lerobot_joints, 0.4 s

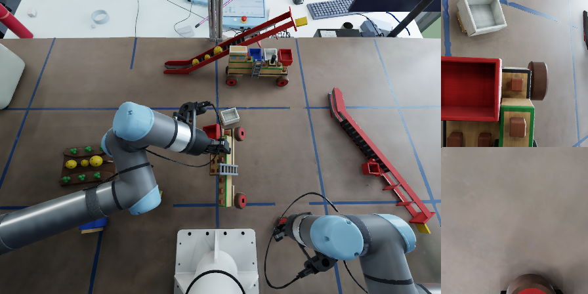R joints 0 -85 118 -78 90 -114, 128 -233 13, 0 0 -100, -40 91 0, 52. L joints -26 -125 -89 -142 -113 -81, 363 -27 128, 2 -64 -77, -13 -77 63, 32. Camera 184 -5 699, 32 -2 -95, -3 -100 1
{"right_j1.pos": -0.1, "right_j2.pos": -85.3, "right_j3.pos": 117.7, "right_j4.pos": -78.5, "right_j5.pos": 89.8, "right_j6.pos": -113.7, "right_grip.pos": 59, "left_j1.pos": -26.0, "left_j2.pos": -124.9, "left_j3.pos": -88.6, "left_j4.pos": -142.0, "left_j5.pos": -113.1, "left_j6.pos": -80.6, "left_grip.pos": 37}

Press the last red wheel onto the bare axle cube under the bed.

{"right_j1.pos": -0.1, "right_j2.pos": -85.3, "right_j3.pos": 117.7, "right_j4.pos": -78.5, "right_j5.pos": 89.8, "right_j6.pos": -113.7, "right_grip.pos": 13, "left_j1.pos": -26.0, "left_j2.pos": -124.9, "left_j3.pos": -88.6, "left_j4.pos": -142.0, "left_j5.pos": -113.1, "left_j6.pos": -80.6, "left_grip.pos": 0}
